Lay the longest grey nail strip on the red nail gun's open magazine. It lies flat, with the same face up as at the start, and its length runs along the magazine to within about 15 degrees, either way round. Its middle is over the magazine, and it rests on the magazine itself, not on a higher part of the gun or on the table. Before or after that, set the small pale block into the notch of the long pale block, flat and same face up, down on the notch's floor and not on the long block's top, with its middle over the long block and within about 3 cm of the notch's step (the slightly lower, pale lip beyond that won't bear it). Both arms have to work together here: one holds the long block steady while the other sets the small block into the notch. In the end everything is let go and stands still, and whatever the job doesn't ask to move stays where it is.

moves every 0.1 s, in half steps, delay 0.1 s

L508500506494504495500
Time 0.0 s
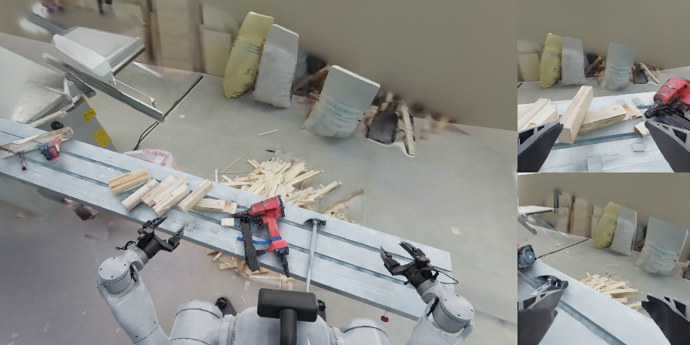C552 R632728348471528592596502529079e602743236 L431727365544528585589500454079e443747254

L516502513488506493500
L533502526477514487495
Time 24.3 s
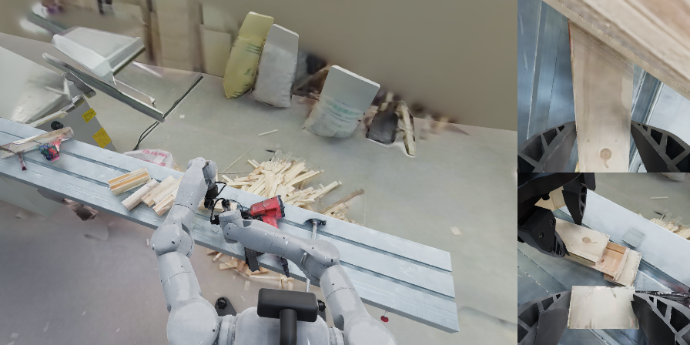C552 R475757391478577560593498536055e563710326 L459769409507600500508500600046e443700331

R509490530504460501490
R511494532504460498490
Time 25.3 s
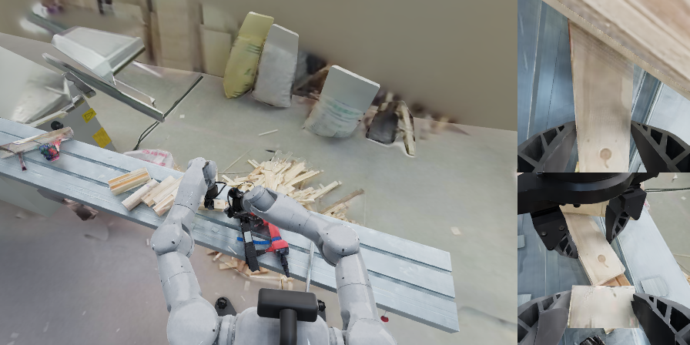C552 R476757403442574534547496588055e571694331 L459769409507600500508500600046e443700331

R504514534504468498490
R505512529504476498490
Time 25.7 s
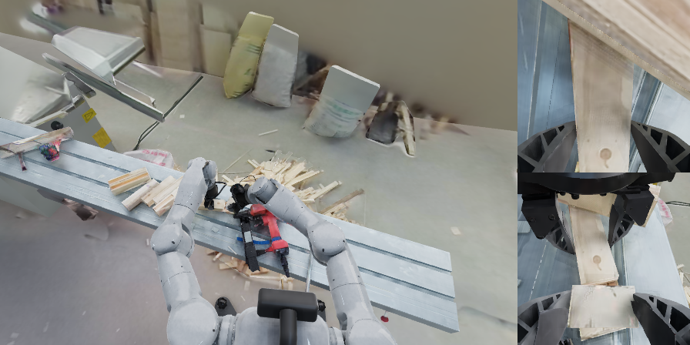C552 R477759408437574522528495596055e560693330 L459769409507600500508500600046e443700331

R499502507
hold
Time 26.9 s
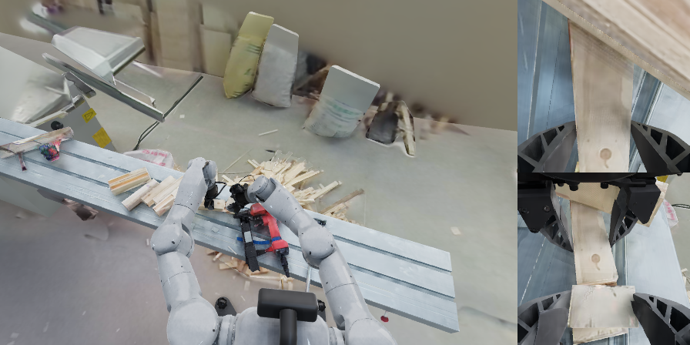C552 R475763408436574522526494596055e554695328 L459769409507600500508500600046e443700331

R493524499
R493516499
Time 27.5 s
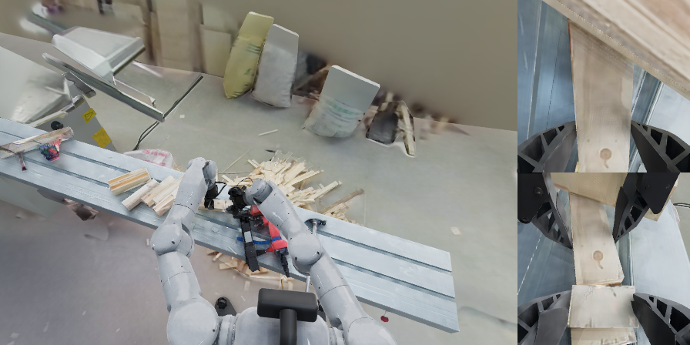C552 R474766408436574522526494596055e547698325 L459769409507600500508500600046e443700331

hold
R500502500500500500517
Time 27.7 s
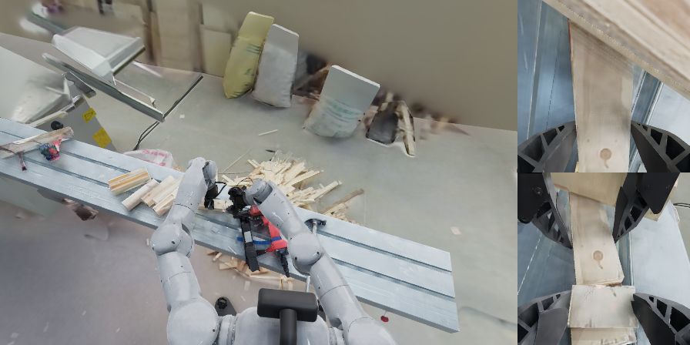C552 R474766408436574522526494596055e547698325 L459769409507600500508500600046e443700331

R500502500500500500517
R500500500500500500512
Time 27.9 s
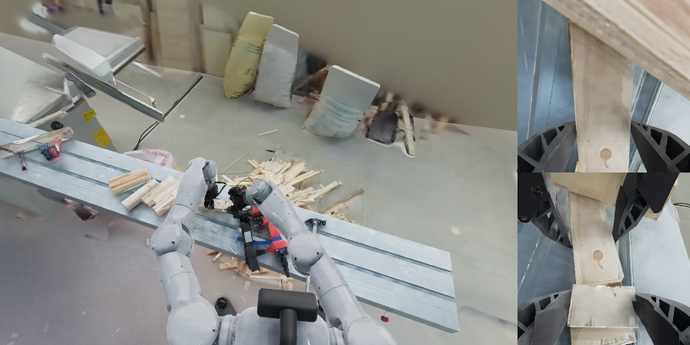C552 R474766408437574522526494596070e546698325 L459769409507600500508500600046e443700331

hold
hold
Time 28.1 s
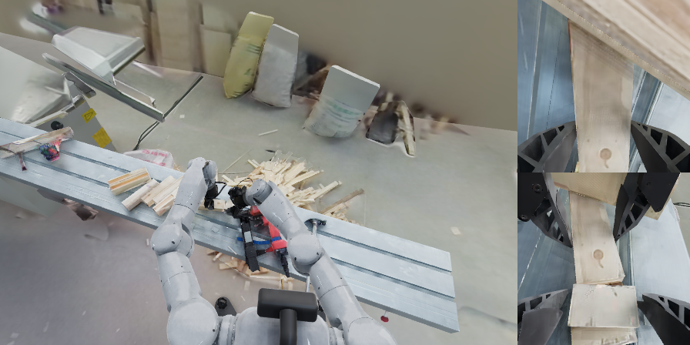C552 R474766408436574522526494596071e548698326 L459769409507600500508500600046e443700331

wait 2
R503486500
R507474498
R518454497 L500500500500500500514
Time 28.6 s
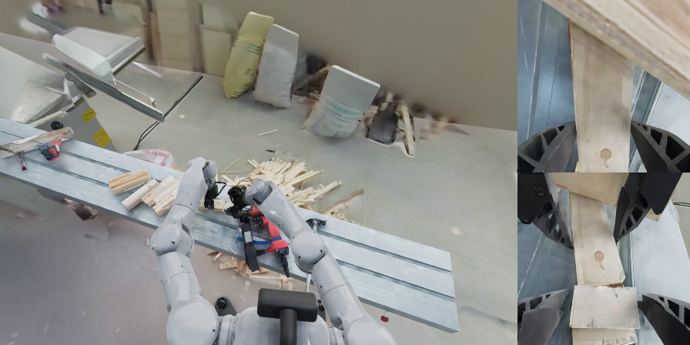C552 R474764408437574522527494596071e553696328 L459769409507600500508500600046e443700331

R521440496 L500500500500500500507
R529428495 L502500501500500500513
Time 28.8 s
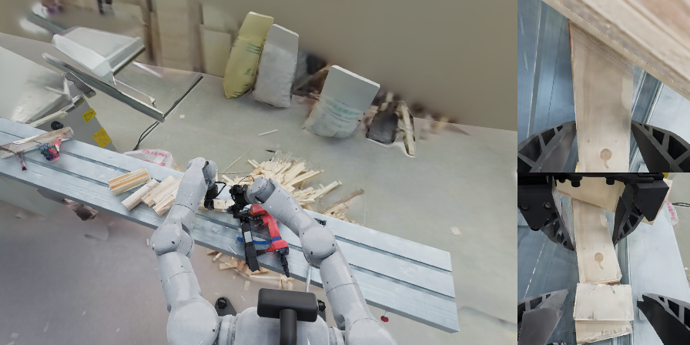C552 R477759407437574522527494596071e560692330 L459769409507600500507500600055e442700331

R537424496 L502500501500500500508
R532440498 L504486501500500500505
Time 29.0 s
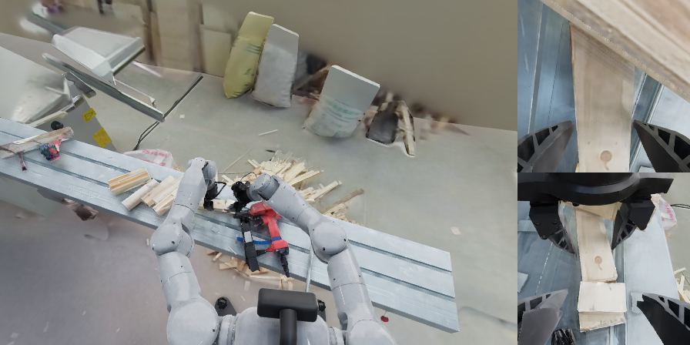C552 R480752407437574522526494596071e566688332 L458769409507600500507500600061e442700331

R521458499 L504472501
R510480498 L502448501508502499500
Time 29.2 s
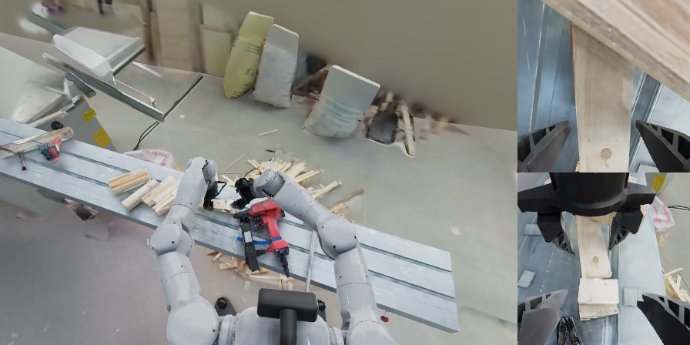C552 R482748407437574522526494596071e570685332 L459767409507600500507500600061e441699331

R503492500e507506501 L497432500514504498500
Re503510500 L500444500511504499500
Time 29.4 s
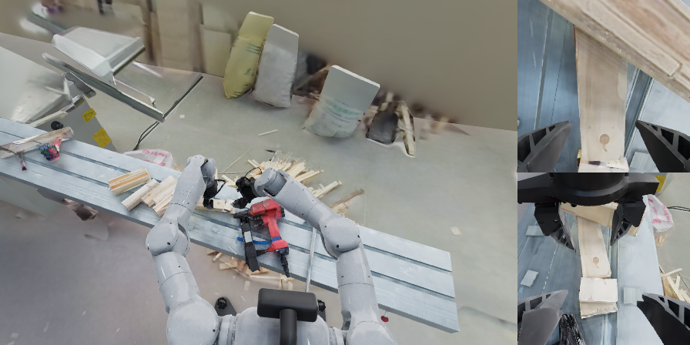C552 R483747407437574522526493596071e571685332 L458760409508600505508495600061e438696330

L504462501508504499500
L503482500
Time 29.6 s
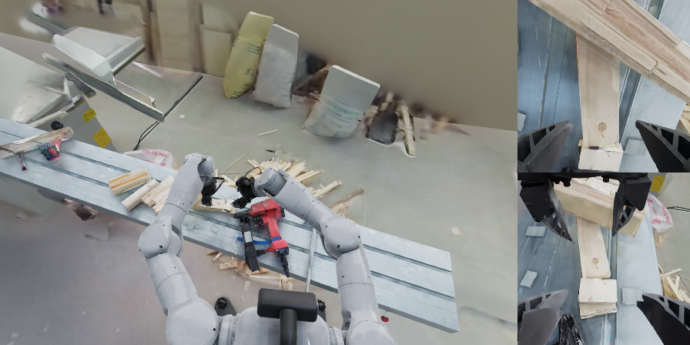C552 R483747407437574522526494596071e572685332 L459756409508599508510492599061e435695328

L501492498
L503496500
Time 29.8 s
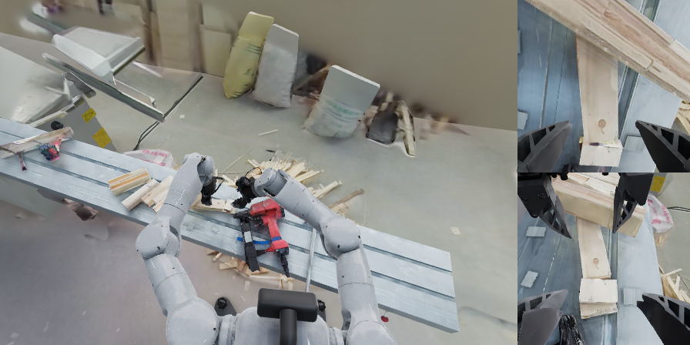C552 R483747407436574522526494596071e572685332 L459756409508599508510491599061e434695328

hold
hold
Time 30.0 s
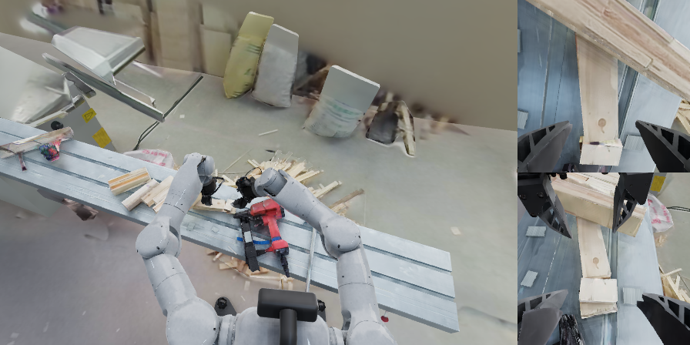C552 R483747407437574522526494596071e572685332 L459756409508599508510491599061e434695328

hold
hold
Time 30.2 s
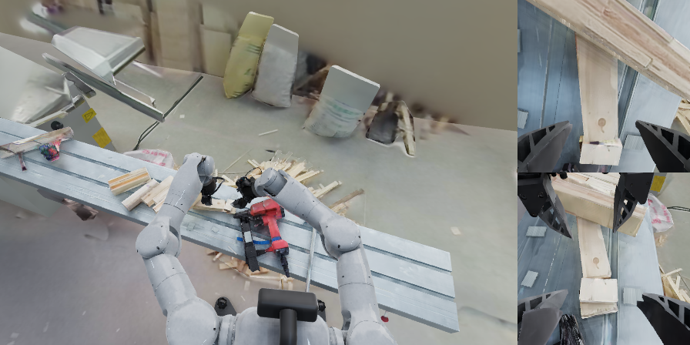C552 R483747407436574522526494596071e572686332 L459755409508599508510491599061e434695328

hold
hold
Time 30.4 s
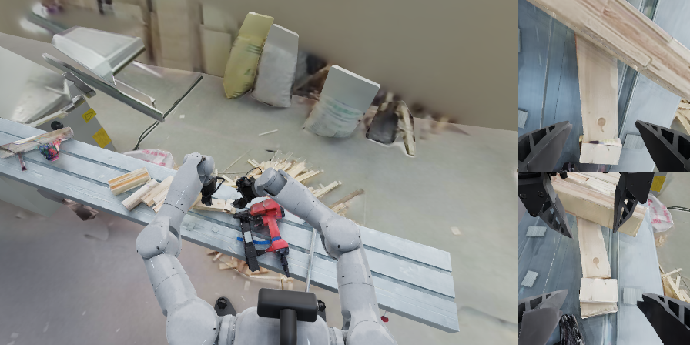C552 R483747407436574522526494596071e572686332 L459755409508599508510491599061e434695328

hold
hold
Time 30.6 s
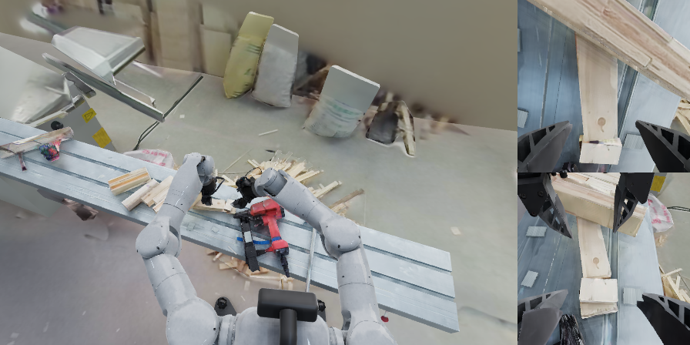C552 R483747407436574522526494596071e572686332 L459755409508599508510491599061e434695328

hold
hold
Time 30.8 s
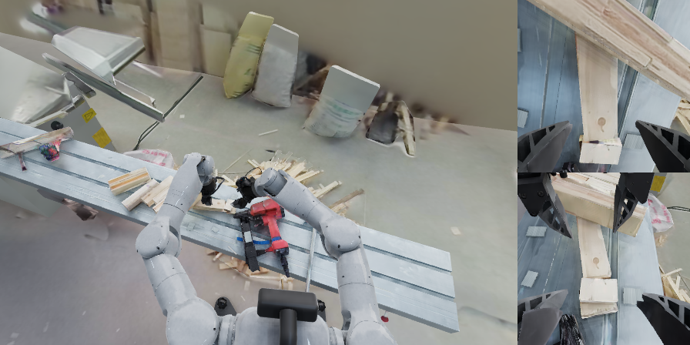C552 R483747407436574522526494596071e572686332 L459755409508599508510491599061e434695328

hold
hold
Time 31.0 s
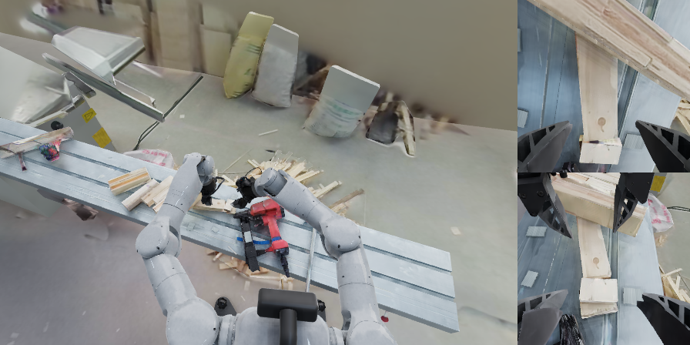C552 R483747407436574522526494596071e572686332 L459755409508599508510491599061e434695328

done
